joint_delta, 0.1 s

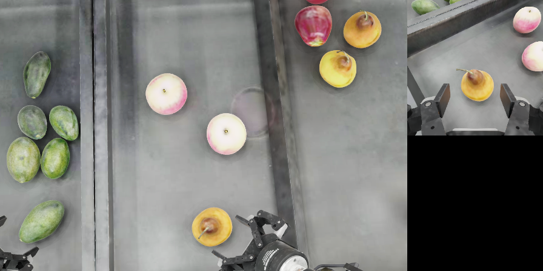R joints -2 -2 39 87 2 -25 -5, 260 20 132, 44 59 -68, 83 -56 6, 70. L joints -7 51 -28 -58 -52 -20 29, 262 398 110, 49 -42 -76, 65 76 0, 80. Camera 110 63 1274, 28 0 -96, 1 -100 0

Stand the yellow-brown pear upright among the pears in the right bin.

R521505484470541514520501 L486504531500482492493501
